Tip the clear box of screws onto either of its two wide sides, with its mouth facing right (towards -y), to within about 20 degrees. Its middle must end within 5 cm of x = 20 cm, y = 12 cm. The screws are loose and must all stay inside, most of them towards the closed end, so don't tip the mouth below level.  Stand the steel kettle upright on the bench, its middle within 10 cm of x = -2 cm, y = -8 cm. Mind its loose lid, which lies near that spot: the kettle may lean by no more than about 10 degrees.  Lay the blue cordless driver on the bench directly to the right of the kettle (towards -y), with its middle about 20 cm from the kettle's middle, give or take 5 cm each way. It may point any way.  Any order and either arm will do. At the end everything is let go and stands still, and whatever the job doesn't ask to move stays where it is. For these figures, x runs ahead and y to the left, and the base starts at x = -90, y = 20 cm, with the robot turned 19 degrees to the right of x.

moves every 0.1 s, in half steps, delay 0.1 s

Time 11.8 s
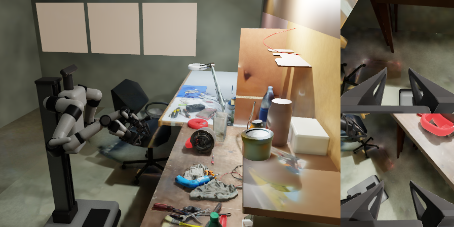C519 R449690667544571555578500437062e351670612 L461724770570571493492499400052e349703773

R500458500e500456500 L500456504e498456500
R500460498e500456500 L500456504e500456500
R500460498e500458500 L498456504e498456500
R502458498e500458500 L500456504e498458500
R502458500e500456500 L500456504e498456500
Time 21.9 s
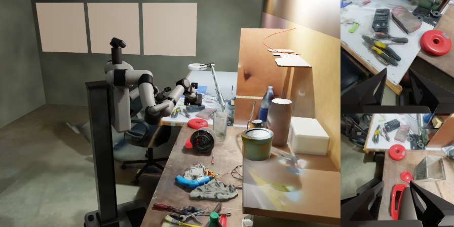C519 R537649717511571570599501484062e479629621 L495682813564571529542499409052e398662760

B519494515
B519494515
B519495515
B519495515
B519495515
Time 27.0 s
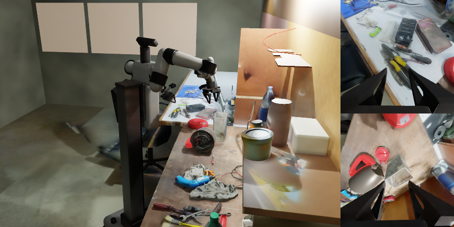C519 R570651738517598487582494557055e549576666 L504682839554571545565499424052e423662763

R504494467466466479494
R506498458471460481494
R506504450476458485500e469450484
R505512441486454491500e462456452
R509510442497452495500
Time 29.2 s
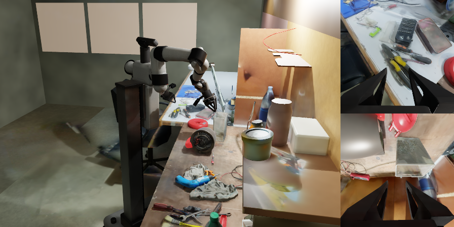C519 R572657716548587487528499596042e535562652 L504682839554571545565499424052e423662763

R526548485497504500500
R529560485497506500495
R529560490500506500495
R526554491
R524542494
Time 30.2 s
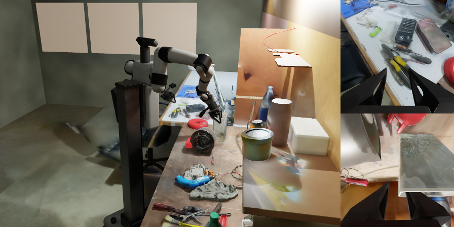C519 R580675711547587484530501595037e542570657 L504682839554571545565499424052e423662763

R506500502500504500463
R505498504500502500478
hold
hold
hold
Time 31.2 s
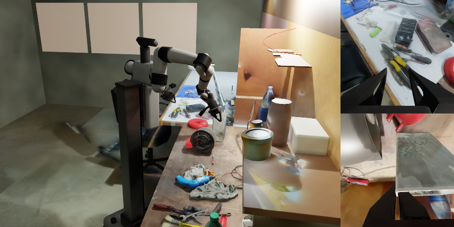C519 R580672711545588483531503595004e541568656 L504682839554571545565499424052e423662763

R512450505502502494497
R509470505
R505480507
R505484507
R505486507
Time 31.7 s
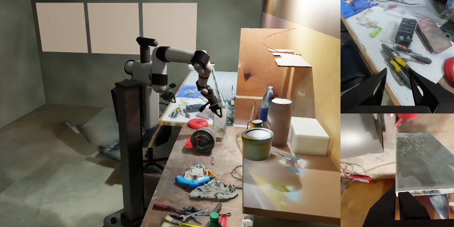C519 R580666711546587482532502595004e538565654 L504682839554571545565499424052e423662763

R506486505
R506486505
R505488504
R505492504
R502496501
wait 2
R502496510503504503497
R504496519503510505497
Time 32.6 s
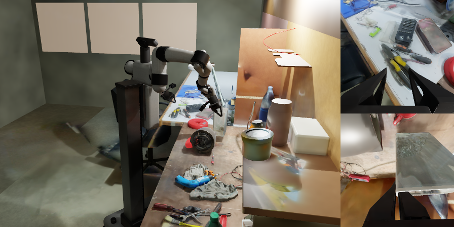C519 R581665712546587483533501594003e539565655 L504682839554571545565499424052e423662763

R512498542505522510497
R516504553506532515497
R518504562509534518497
R515506560510534519497
R514510551512536520497
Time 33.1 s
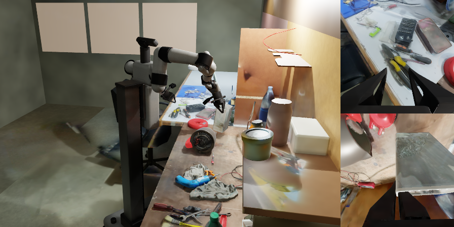C519 R585663725530593480556500583003e545570663 L504682839554571545565499424052e423662763

R513512550514534520497
R512512547516534519497
R511514546516536519497
R508524543516534519497
R505532541520534517497
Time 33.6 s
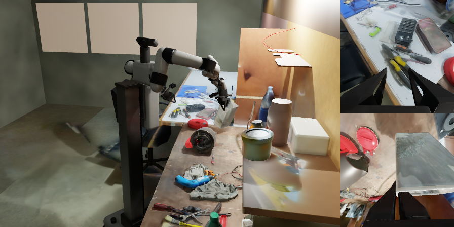C519 R589664736511599487577500564003e550577670 L504682839554571545565499424052e423662763

R500538540521534515497
R500540540522534514497
R500540540524532512497
R498544540524532512497
R493542549516534509497
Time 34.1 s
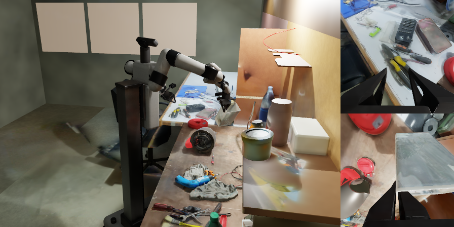C519 R591671747497600506593500538003e554588673 L504682839554571545565499424052e423662763

R485540561509536505497
R483536548517526504497
R482536527529514506497
R494544482533508507497
R504548456533504507497
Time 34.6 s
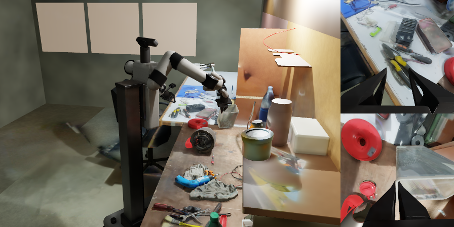C519 R590677759496595531599499516004e554600673 L503682839554571545565499424052e423662762

R500556445530502508497
R496562446530502508497
R493566449532502509497
R490572450531502510497
R489580451529504512497
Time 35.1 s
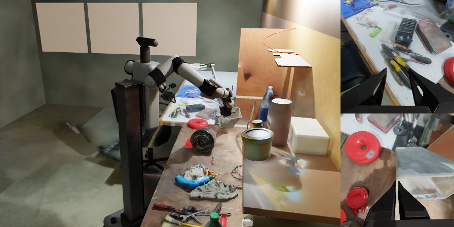C519 R593682751493581559599497516004e550604658 L504682839554571545565499424052e423661763

R488584456529504512497e475560474
R483580462525504511497e476564482
R476576469521502512497
R479562482519500511497
R476554491521498510497
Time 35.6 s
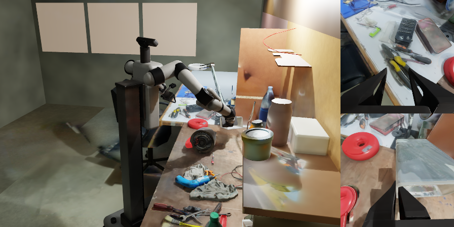C519 R594696743491562578599498513004e545616653 L504682839554571545564499424052e423661763

R477544496518498507497
R476538498515498507497
R480530496509498508497
R482524500506498505497
R482518500
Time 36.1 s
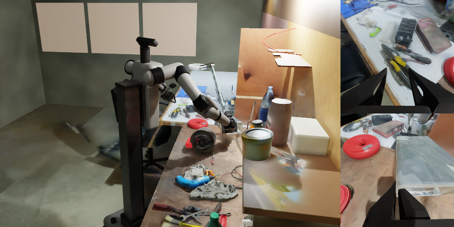C519 R594701742489552585599499513004e542624654 L504682839554571545565499424052e423661763

R480514502
R484514500
R484514500
R483514499
R484510500
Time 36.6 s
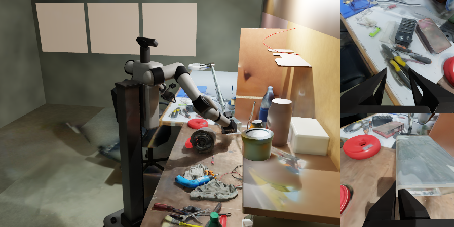C519 R593702742489551585599500513004e542625655 L504682839554571545565499424052e423661763

R493506499
R496504499
R494504500
R496502499
R496502499
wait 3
R498502499500500500523 L509498492501504498500
R498500499500500500523 L516496484501510498500
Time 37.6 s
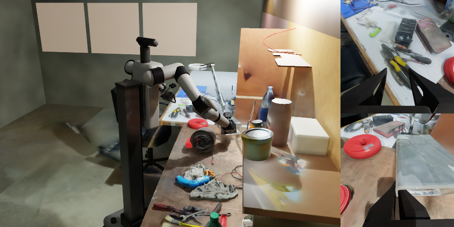C519 R592703742488551585599500514008e542626655 L504682839554571545564499423052e422661763

R500498500500500500518 L540494465504522498500
R509490502 L555492450505532497500
R511486493 L567490439508538496500
R509482484 L567488439511540496500
R508472465 L567488431510542495495e470464554
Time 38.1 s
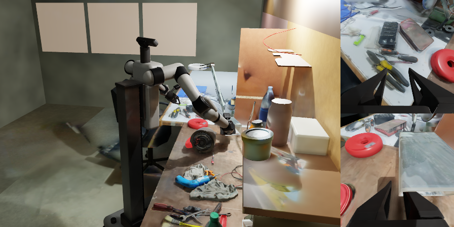C519 R591704742487551585599501514026e542625654 L516682828564569534546501411052e419659767

R513464448 L559486430511542496495e472460558
R512458421496506502500 L554490427511542499500
R508448404492510504500 L554490427511542496500
R505440386487516502507 L549490426511542496500
R506434372483522504507 L542494423511540496500
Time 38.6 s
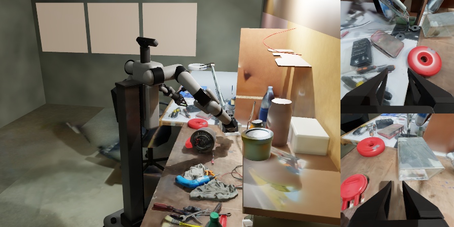C519 R592691724491553584600503508028e542607645 L532679806577563510506508401047e415650780

R504434365481524504508 L539494420511540496500
R506430366481524504505 L537494419510542498500e514454554
R506426372482524503507 L530494421510542498500e517452554
R511420376483524501505 L525490427511540496500
R507422377483524501507 L522494422511540496495
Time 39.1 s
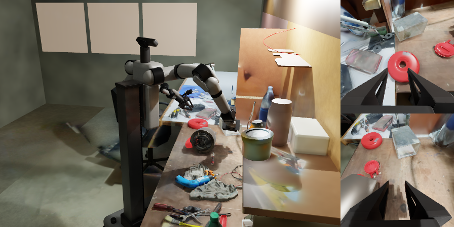C519 R590679694502564577599510489039e539578640 L540678785579561488474515405047e417642790

R497428377483524504505 L523498414511542496500
R486440378483524504508 L517496418510542495500e529472527
R478448377483524504506 L512494418510542495500e531472526
R463462380485524506508 L509494418511542496500
R456472382485524506505 L506498419510542495500
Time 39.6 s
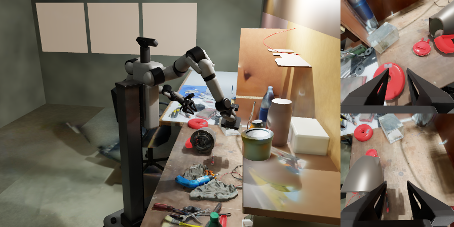C519 R585666662514575565593512466050e531558643 L543679763572561465442524422042e423637795

R448488385483524504507 L504498415508542494500
R444496387485524503505 L499500418510542495500
R437508395485522503507 L495500417508542496500e536486510
R436514396485522503505 L493498418510542495500e538488508
R431520399486522504507 L488500422510542495500
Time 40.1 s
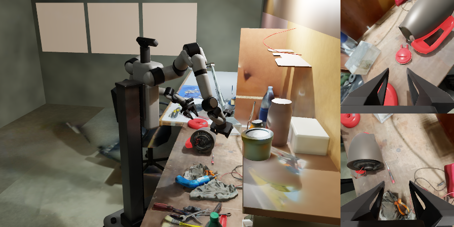C519 R567666632521584549583511446061e527554644 L542680740555562444417531453042e432635796

R429524398486522504505 L484500423510542495500
R428528405486522504506 L481504424508542496495
R428528405486522504500 L480504425510542495495
R427528401486522504506 L477504428510542495500
R428528402486520504505 L473504430508542496500
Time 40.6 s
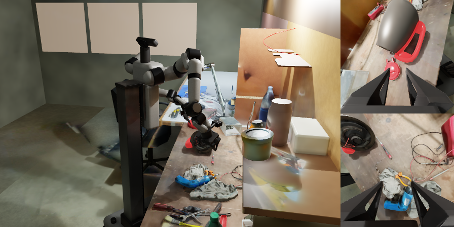C519 R548672606525591534571507429070e528563641 L536682721535565432408537488038e440635796

R427530407488520505507 L474506438508540496500
R429532408488520505505 L474506441507538495500
R436530424489516507505 L478504452507532495500
R445526441492514506500 L483502462505526497500
R464518462497508503500 L489500475504518498500
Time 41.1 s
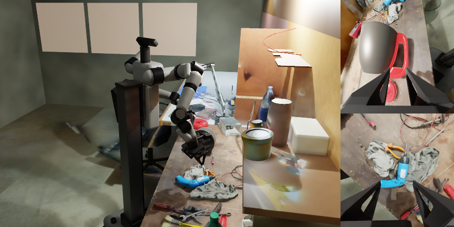C519 R531679584526595519558500418078e530577637 L530684708516568428410540517038e447636794

R475510474497504503500 L492502485504512498500
R491506489 L495502493503506500500
R497500497 L497500497
R500496497
R501496498
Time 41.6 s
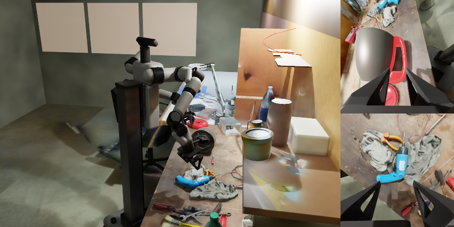C519 R528680581525595517556501417078e531584636 L529684706513568428411540521038e449636793

R501496498
R501496498
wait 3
L497510497
L494522498
L490546494500502500500
L488562490498502499500
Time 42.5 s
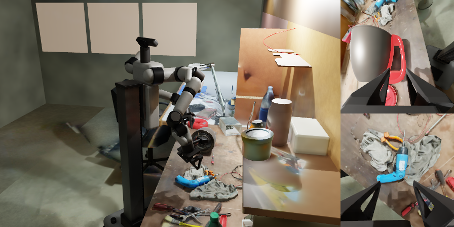C519 R528680581525595517556501417078e531584636 L528689706512570429411539524038e450637792

L491544489
L497536476
L504542461498502496500
L506544455498502499493
L503534456497500500493
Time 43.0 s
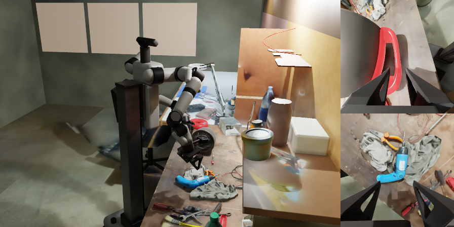C519 R528680581525595517556501417078e531584636 L527701702511570430411539525036e451641788

L510516467497498497491
L506510474497498497495
L502508486498500499495
L501504490
L502498494498500499474
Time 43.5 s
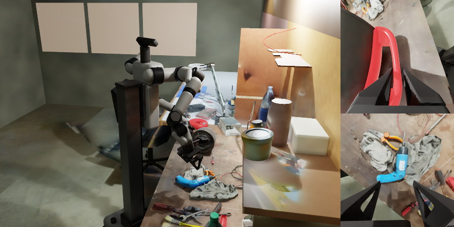C519 R528680581525595517556501417078e531584636 L528706696511570429411539525025e453645783

L501498496498498499475
L501498496498498499482
L501498496498498499482
L500498497498498499482
L500488497
L500480497
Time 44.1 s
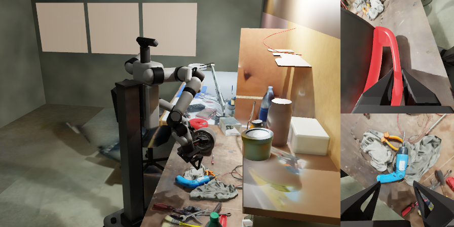C519 R528680581525595517556501417078e531584636 L528706696511570429412539525019e453645783

L501456496
L503436497
L508422494
L512424495497502495490
L510444498
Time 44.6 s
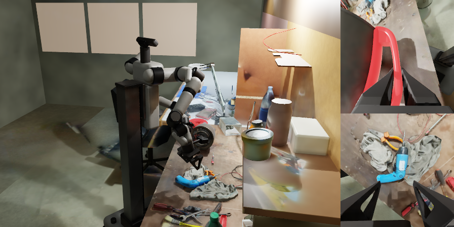C519 R528680581525595517556501417078e531584636 L527696696511570429411538524019e452643785

L507460498
L505474497
L507478495
L507480495
L507480495
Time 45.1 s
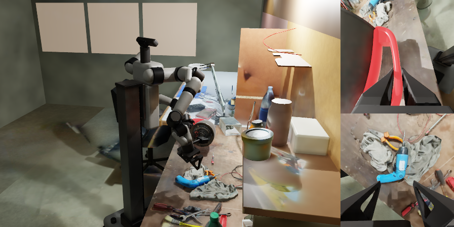C519 R528680581525595517556501417078e531584636 L527694696510570430411538525019e452642787

L507480495
L506480492
L505482494
L504488495
L504490498
L504494498
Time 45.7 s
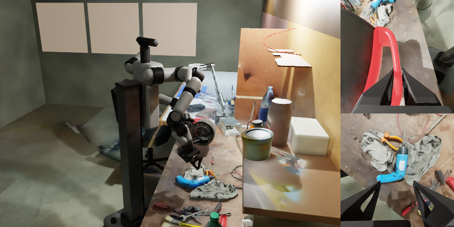C519 R528680581525595517556501417078e531584636 L527692696511570429411539525019e452641787

L503496500
hold
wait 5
L505498504504502495490
L512500508508504494490
L529498519517510483490
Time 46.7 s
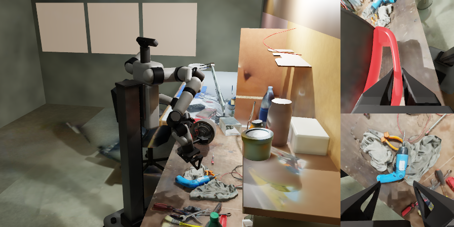C519 R528680581525595517556501417078e531584636 L528692696511570430412540526019e453641787

L540496524525514477490
L546488529529516472490
L548484527530516471490
L548482527530516471490
L549482529530516471490
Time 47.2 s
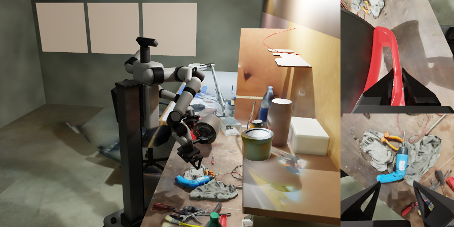C519 R528680581525595517556501417078e531584636 L538689702520581444426550546019e461635789

L551480527530516471490
L553478527530516471490
L555476525530516471490
L555476528530516471490
L556476527530516471490
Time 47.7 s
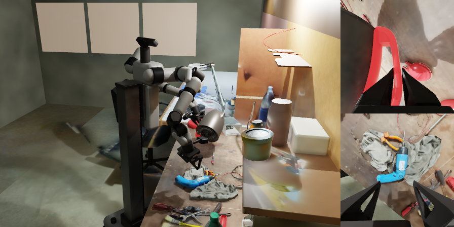C519 R528680581525595517556501417078e531584636 L551684709534586462448551569019e469627790

L556474524529516469490
L557474519529514469490
L558474518529514469490
L558478518529516469490
L558478518527516468490
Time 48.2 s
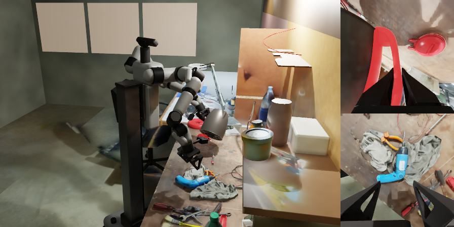C519 R528680581525595517556501417078e531584636 L563679714551583478472540587019e477619789

L557480517527516468490
L555484512526514469490
L556490511529514469490
L555492510527514468490
L553494508527514468490
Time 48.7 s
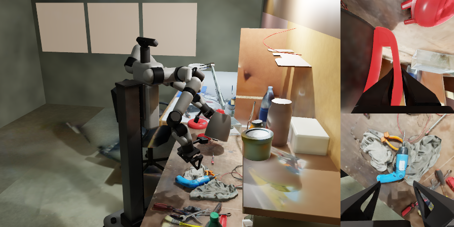C519 R528680581525595517556501417078e531584636 L575678717567573489495520598019e483613785

L554492507526514467490
L547510503520512473490
L538526501514508478490
L523534501507502485490
L508536499501500493490
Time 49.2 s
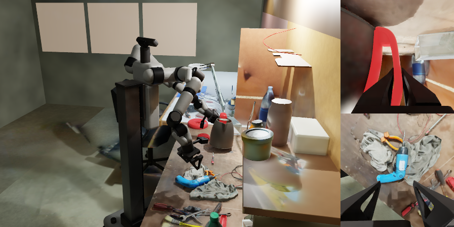C519 R528680581525595517556501417078e531584636 L584684719580560494509498600019e488614779

L507520498497500495490
L511506499497498495490
L509502502
L508502506
L506500505
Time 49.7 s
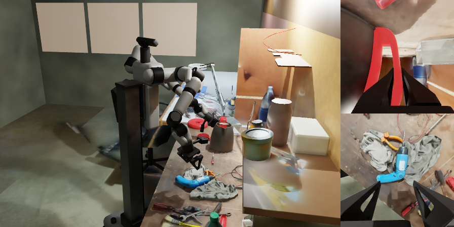C519 R528680581525595517556501417078e531584636 L585687717580559493509499600019e488617777

L505500507
L505500507
L505500510
L504500508
L504500508
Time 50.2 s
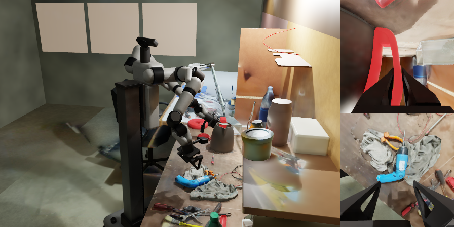C519 R528680581525595517556501417078e531584636 L585688717581559493509500600019e488617776

L503498505
L502498504
L502498504
L502498504
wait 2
R506510500500502500500 L502498501500500500514
R508518499 L500498500500500500508
R520540501501506498500 L500500500500500500506
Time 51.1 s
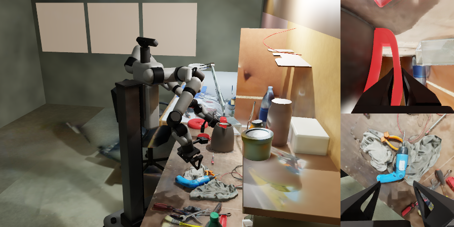C519 R528681581524595517556501417078e531584636 L586687718581558493508500600023e488617776

R535562506500508497500 L497504500
R533574510500506497500 L489500501
R527572512 L483494501
R518550507 L485494503
R510542506 L473488511
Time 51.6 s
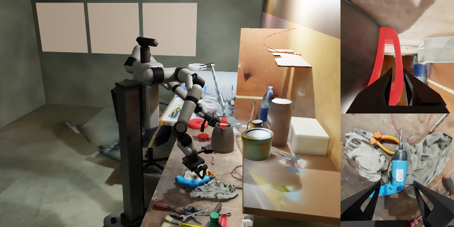C519 R534695582527595517553500415078e531592635 L585685716582557491510501599026e488616778

R512546505 L456478512
R516538506 L443468515
R507530511 L442462519
R500512500 L465480520
R505506497 L469476521503496503513
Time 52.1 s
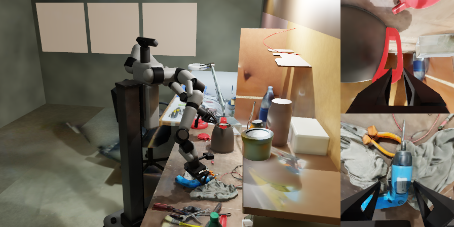C519 R536703584526595517553500415078e531598635 L574677716582557490511502599026e483611786

R504506498 L460462519503496503513
R503506500 L466464513502498501508
R502504501500502500460 L470472517502498501510
R503502500500502500460 L468472520503496503509
R504490501500502500460 L473472514504498501508
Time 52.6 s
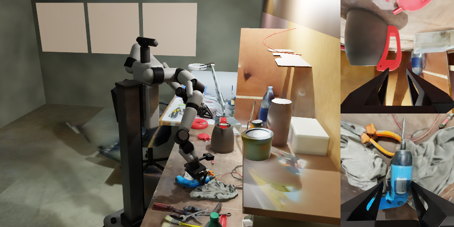C519 R536704583526595517553501415054e531597635 L565667718582557491510502599046e479605791

R506476500500502500460 L484484513
R504454498500502500460 L490500512
R508438494498500499460 L494506513
R506434487 L495506509
R506458490 L496506507
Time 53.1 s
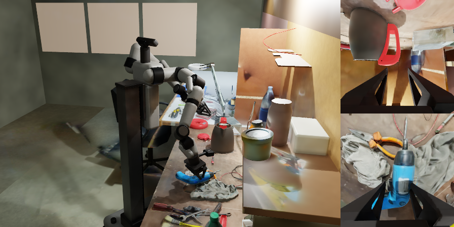C519 R536696584526595517552501414054e532591635 L564664718582556491510501599048e478602793

R504468495 L495506506
R500470500 L495506506
R501466496 L496504505
R503468490 L499502504
R502472494
